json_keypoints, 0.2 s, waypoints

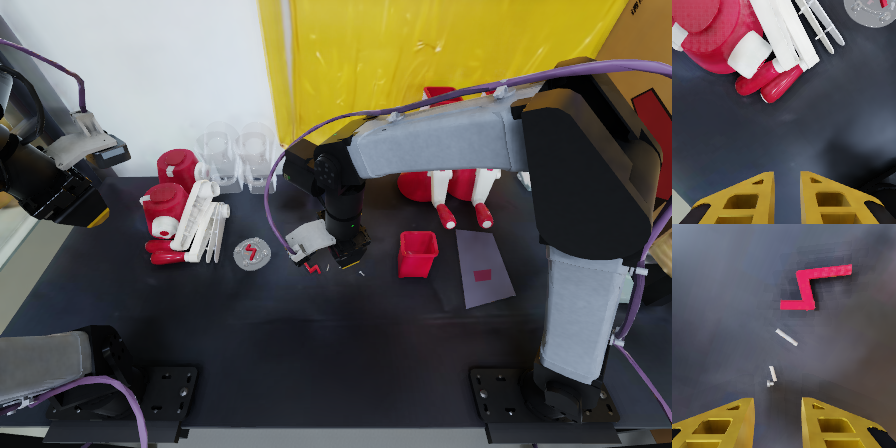R 229 -11 40, 0 2 -100, 89 46 1, 19. L 201 346 188, 20 -16 -97, -58 -82 1, 9. Camera -88 1 526, 63 -1 -78, 0 -100 1
{"right": {"points": [228.4, -12.9, 160.1, 211.1, -19.8, 40.0, 246.0, -1.7, 40.3]}, "left": {"points": [176.7, 364.8, 304.3, 192.3, 334.4, 188.4, 208.8, 357.7, 188.0]}}

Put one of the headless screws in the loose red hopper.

{"right": {"points": [224.5, -12.4, 148.3, 206.8, -24.0, 28.7, 240.0, -6.0, 28.0]}, "left": {"points": [175.5, 363.9, 303.8, 192.0, 334.2, 187.8, 208.0, 356.9, 187.6]}}
